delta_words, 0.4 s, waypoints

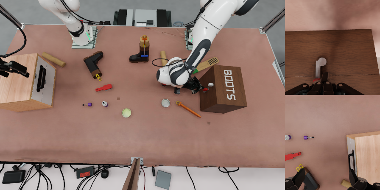R -568 512 269, -4 100 2, -100 -4 0, 88. L 421 815 335, 93 36 -9, 11 -3 99, 0. Camera 936, 0 95 32, 100 0 0

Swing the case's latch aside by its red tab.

R open 1 L right 1 up 6 near 9 tipnear 2 tipleft 1 close 1
